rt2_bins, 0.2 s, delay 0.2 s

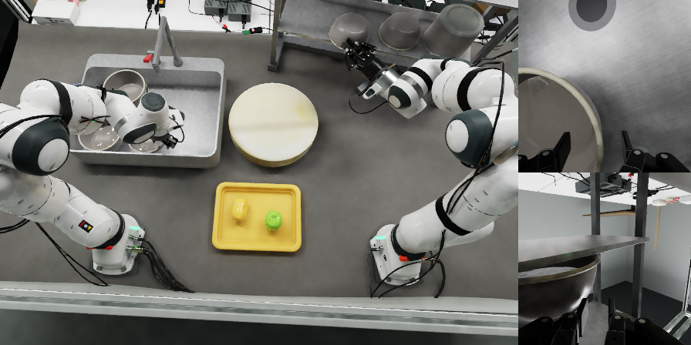R 665 -297 317, 74 67 9, -67 74 0, 26. L 360 407 54, 6 20 -98, -33 -92 -21, 59. Camera -190 7 1220, 35 0 -94, 4 -100 1

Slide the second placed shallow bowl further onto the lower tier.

0 134 127 128 128 128 128 180 129 128 128 129 127 127 89
